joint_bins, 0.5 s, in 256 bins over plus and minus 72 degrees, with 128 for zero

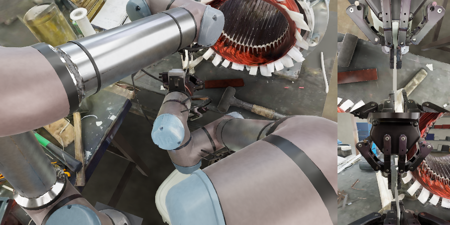R joints 134 -48 105 -209 -121 -164, 539 210 129, 90 16 -41, 17 -98 0, 5. L joints 69 -72 95 -112 -90 -30, 601 226 143, -1 0 -100, -18 98 1, 14. Camera 74 6 758, 42 29 -86, 32 -93 -16

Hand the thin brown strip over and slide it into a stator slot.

118 125 137 124 123 133 0 148 135 123 126 128 161 40
